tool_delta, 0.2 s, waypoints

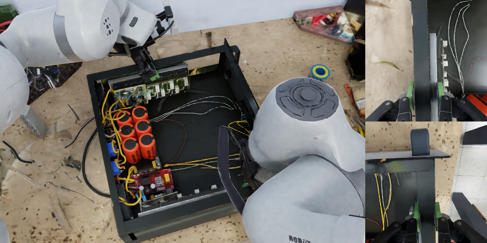R 140 663 205, 0 100 -1, 28 -1 -96, 25. L -75 662 519, 33 94 9, 29 0 -96, 37. Camera 771, 0 87 49, 100 0 0

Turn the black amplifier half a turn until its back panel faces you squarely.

R516492474505501497476 L497501468502500498463
